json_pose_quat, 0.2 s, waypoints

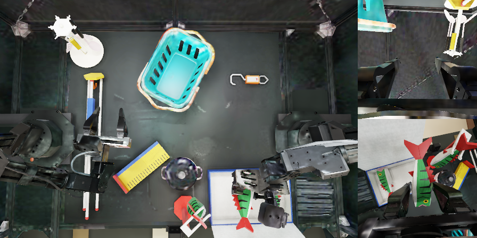R -156 -198 191, -50 27 -82, 22 96 17, 52. L 82 201 182, 98 -9 -18, 8 100 -6, 60. Camera -1 3 888, 9 -1 -100, 0 -100 1
{"right": {"position": [-0.156, -0.198, 0.191], "rotation": [0.274, -0.084, -0.951, -0.116], "gripper": 0.052}, "left": {"position": [0.082, 0.201, 0.182], "rotation": [0.639, 0.009, 0.767, -0.049], "gripper": 0.060}}

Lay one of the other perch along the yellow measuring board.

{"right": {"position": [-0.141, -0.163, 0.216], "rotation": [0.372, -0.139, -0.905, -0.151], "gripper": 0.036}, "left": {"position": [0.012, 0.181, 0.182], "rotation": [0.646, 0.091, 0.749, -0.118]}}
